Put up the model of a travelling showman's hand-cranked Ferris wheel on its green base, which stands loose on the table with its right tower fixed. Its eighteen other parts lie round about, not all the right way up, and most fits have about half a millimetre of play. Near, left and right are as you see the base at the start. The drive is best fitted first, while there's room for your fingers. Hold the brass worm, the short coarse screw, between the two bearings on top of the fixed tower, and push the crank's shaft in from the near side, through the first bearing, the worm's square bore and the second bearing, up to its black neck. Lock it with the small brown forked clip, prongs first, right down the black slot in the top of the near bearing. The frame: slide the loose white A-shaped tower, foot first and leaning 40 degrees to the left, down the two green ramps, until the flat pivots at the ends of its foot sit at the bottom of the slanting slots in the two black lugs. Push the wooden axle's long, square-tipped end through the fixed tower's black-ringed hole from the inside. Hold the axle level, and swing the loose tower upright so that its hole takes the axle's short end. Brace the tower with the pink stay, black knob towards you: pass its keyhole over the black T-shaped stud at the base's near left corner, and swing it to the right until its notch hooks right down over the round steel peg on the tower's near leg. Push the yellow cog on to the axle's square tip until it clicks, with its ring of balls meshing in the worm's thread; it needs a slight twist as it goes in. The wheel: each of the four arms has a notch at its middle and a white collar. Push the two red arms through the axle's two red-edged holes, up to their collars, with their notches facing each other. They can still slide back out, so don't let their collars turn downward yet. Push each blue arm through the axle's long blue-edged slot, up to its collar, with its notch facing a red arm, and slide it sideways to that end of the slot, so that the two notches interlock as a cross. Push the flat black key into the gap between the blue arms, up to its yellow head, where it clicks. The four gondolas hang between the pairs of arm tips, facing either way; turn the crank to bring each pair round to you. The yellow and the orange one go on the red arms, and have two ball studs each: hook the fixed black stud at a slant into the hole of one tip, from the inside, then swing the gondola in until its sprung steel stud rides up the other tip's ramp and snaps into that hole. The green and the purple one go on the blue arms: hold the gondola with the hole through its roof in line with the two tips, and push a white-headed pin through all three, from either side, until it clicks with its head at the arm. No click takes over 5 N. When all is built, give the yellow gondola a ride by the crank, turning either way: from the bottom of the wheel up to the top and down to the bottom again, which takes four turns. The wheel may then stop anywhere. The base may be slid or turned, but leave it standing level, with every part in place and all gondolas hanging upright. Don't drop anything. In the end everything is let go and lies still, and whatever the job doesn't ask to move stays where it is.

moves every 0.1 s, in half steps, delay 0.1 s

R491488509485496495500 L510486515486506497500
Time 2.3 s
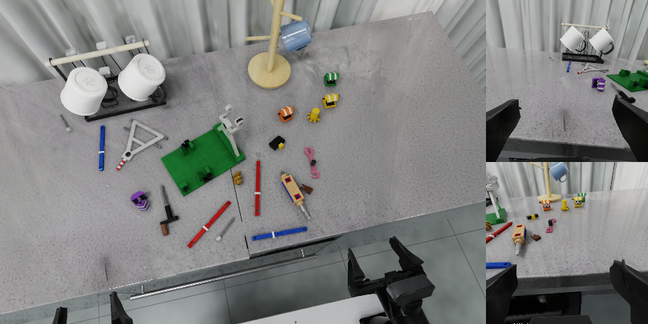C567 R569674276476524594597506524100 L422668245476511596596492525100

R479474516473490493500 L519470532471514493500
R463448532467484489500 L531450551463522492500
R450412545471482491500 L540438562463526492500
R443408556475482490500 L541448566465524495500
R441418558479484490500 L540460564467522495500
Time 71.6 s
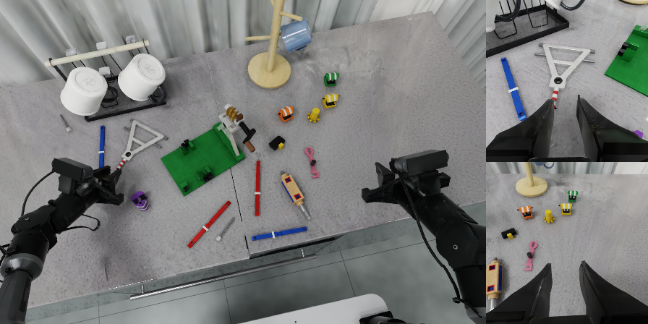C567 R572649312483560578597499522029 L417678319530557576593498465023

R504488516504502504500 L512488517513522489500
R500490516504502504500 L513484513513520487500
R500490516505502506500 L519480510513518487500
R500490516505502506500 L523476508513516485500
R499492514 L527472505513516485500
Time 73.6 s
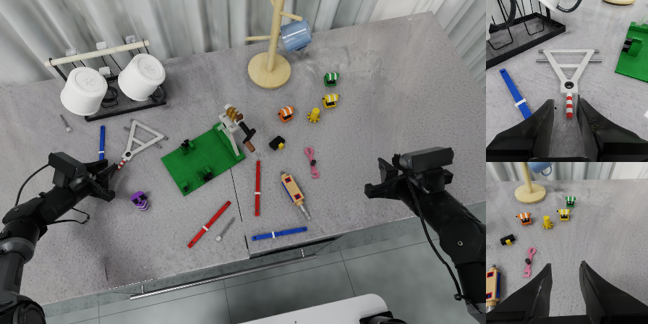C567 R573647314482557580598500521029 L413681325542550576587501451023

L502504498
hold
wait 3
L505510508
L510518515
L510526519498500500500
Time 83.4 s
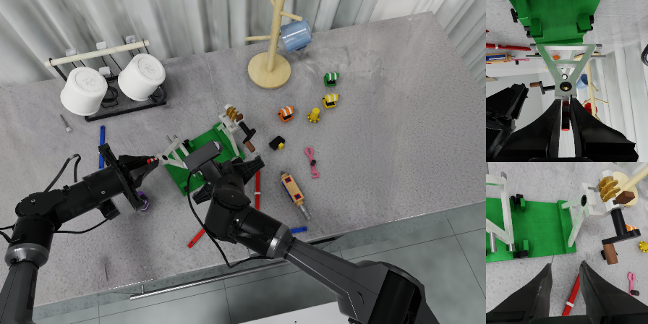C567 R491662317495574567584467542029 L451654315571535561439486578007

L503510508495498488493
L503512506497498488493
L500516504497500488493
L500514504497498488493
L501508506497498490493
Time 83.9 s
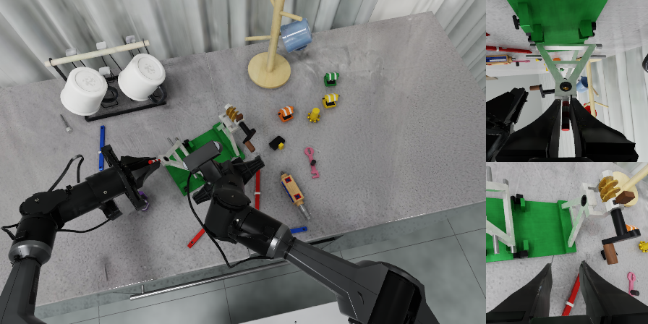C567 R491662317495574567584467542029 L451657315571535560439489579007

L501502506497498490493
L501500506497498490493
L501500506497498490493
L501500506497498490493
L500498504499498490493
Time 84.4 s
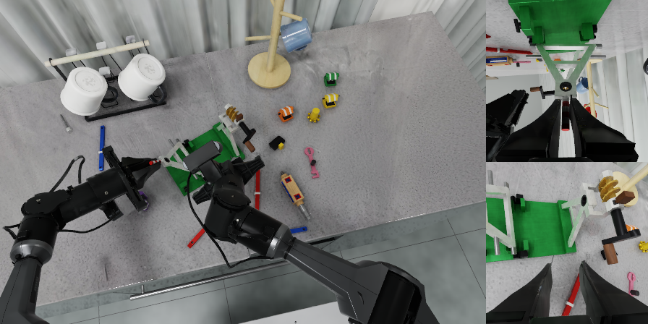C567 R491662317495574567584467542029 L451658315572535560439490579007

L502496502499498492493
hold
hold
hold
hold
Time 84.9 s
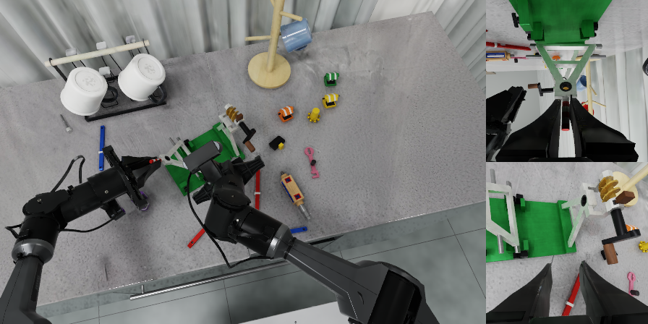C567 R491662317495574567584467542030 L451657316572533561438492578007

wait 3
L496510498
L493518495
L493522495
L494516497
L496508498
hold
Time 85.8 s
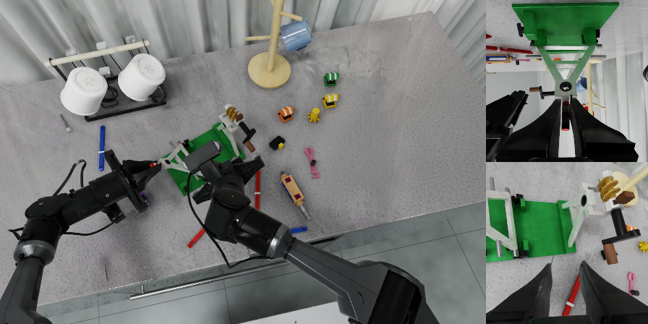C567 R491662317495574567584467542030 L451660315572533561438493578007

hold
hold
L498504500
L500508502
L504510504
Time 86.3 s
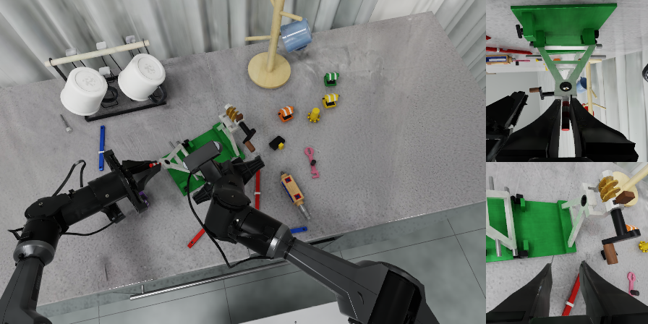C567 R491662317495574567584467542030 L451660315572533561438492578007

L506512503
L509512505
L509514505
L511514505
L509510505
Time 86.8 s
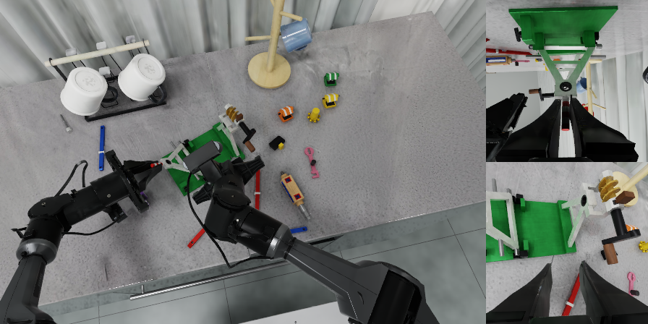C567 R491662317495574567584467542030 L451662316573532561438493578007

L505508506
L502506504
L502504504
L502504504
L502504504
L500504502
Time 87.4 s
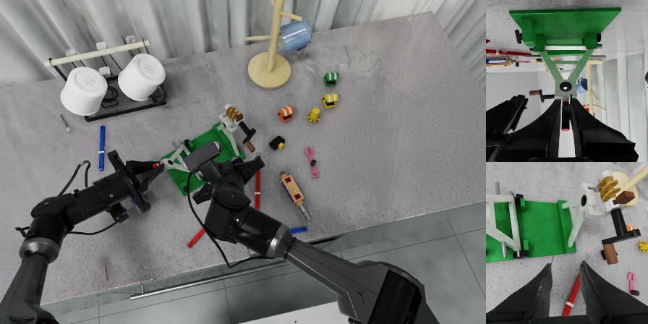C567 R491662317495574567584467542030 L452663316573532561438493578007

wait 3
L504500498498502500493
L507500493498504498493
L511500491
L513500489
L513500489
L509498491
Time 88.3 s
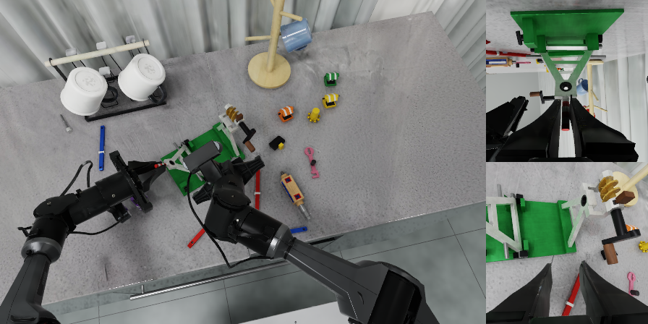C567 R491662317495574567584467542030 L453663316573532561438493578007

L509498491
L509498491
L508500495496506498493
L506502501492510497493
L505502506489512495493
L503504508489514493493
L502502504491512493493
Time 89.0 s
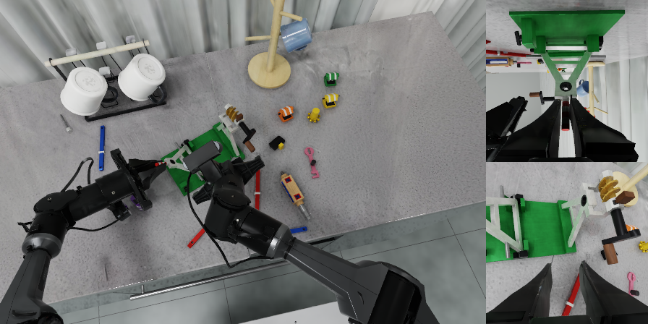C567 R491662317495574567584467542030 L453664317574533558440496580007

L502502504493510495493
L505504506496508496493
L504502502496508496493
L506502499498506498493
L506500497
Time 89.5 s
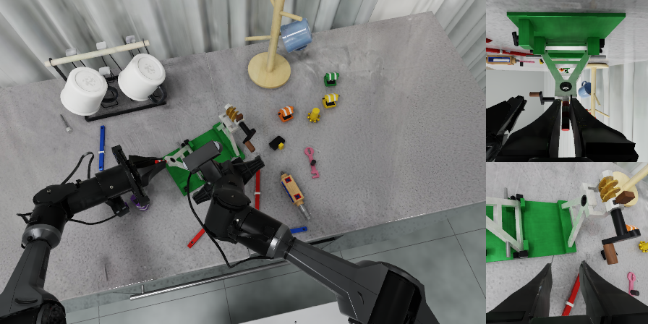C567 R491662317495574567584467542030 L452664319577533554442500582007

L506500497
L506500497
L506500497
L506500497
L506500497
L506500497
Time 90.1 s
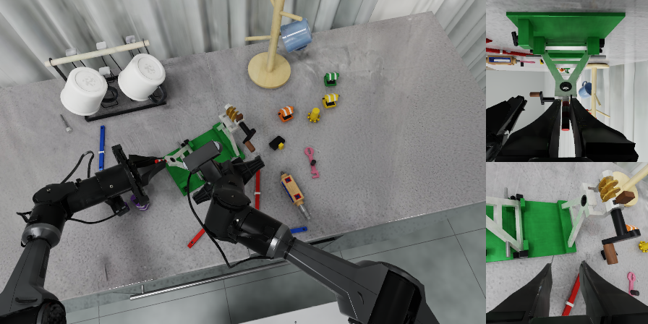C567 R491662317495574567584467542030 L452664319577533554443500582007

L506500497
L506500495
R526484497492500505512 L506500495500502498516
R552470493485500508512 L506500495500502498516
R564464494483502510506 L506500495500502498511
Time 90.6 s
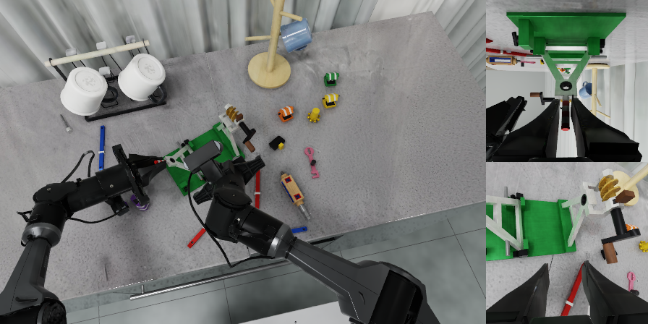C567 R492662317495576565584468544038 L453665319578533553443500582016

R576476493479504510500 L498482496
R583496488475504510500 L496466496
R577510486475502510500 L496458496
R571530487475502512500 L495454494
R563544488477500514500 L495452492504502502500
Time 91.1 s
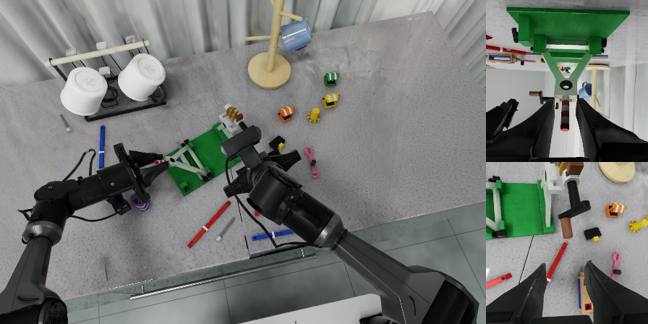C567 R509658316492584554587479544041 L453663320578534553443502582022

R551548491479500514500 L497454490
R543556492481500514500 L497458488506502501500
R539564492483500516500 L494460484508502503500
R533564493483500516500 L494462484510502503500
R529568493485502515500 L489462485513502505500
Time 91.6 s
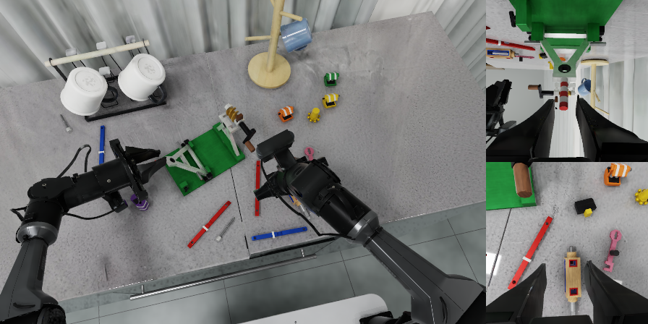C567 R523668314489590543588489545041 L453659320577534554442500582022

R527572493485502515500 L486462483515502507500
R524570494485502515500 L484464483515502509500
R508546497489502513500 L482460480519502512500
R494522499495504513500 L478458476523502514500
R486510499497504512500 L471452471530500519500
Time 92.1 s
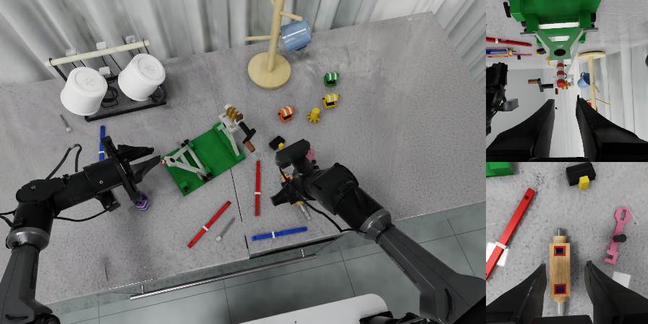C567 R530679313486592535589496546041 L450653318575533557443491581022

R488510499497504510500 L467452469534500521500
R488510497497504510500 L461450470539498526500
R488510497495504511500 L457450470541498528500
R490508497497504508500 L455450470543496530500
R494504499 L455454470545494530500
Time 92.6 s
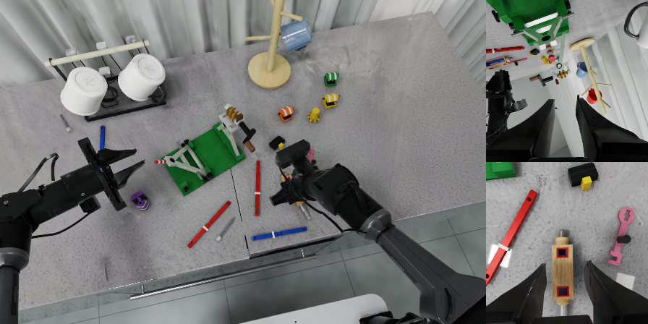C567 R529680313483592535589499545041 L444645313571531563448463577022

R498504500 L459462474539494528500
L462470480535494527500
L462478484531494527500
L462484486531492525500
L464486485529492525500
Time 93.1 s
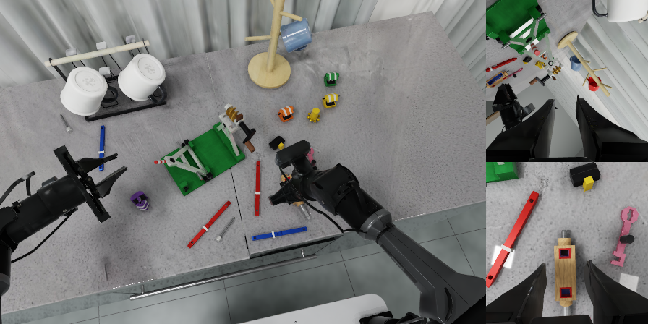C567 R529680313482592535589500545041 L438639307566527570458437565022

L465490487529492527500
L463492490527490528500
L463496492527490530500
L463500494527490530500
L461504496525490530500
